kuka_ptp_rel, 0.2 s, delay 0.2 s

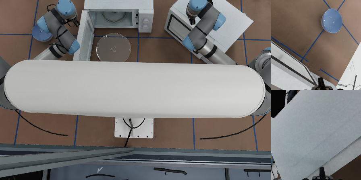R joints 56 -59 117 -109 104 130, 585 -323 302, 32 -13 -94, -94 -16 -30, 0. L joints -55 -112 -122 -76 -102 -176, 558 390 299, 36 17 -92, 73 56 39, 1. Camera -167 -12 1445, 24 1 -97, 2 -100 -1

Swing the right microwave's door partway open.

R: PTP_REL {A1 -0.27, A2 -0.21, A3 -0.25, A4 0.52, A5 -0.17, A6 0.22}
R: GRIP(0.0)
L: PTP_REL {A1 0.26, A2 0.26, A3 0.43, A4 -0.73, A5 0.16, A6 -0.20}
L: GRIP(0.0)
